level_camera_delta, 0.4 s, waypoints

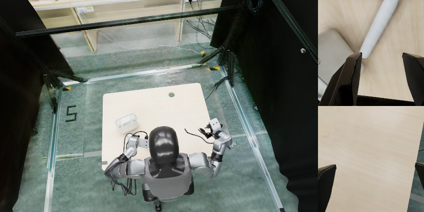R 267 1051 405, -38 60 70, 89 2 46, 82. L -174 1145 339, -5 96 28, -17 27 -95, 41. Camera 1263, -2 89 46, 100 2 0

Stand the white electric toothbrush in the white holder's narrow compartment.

L532528503490542539499
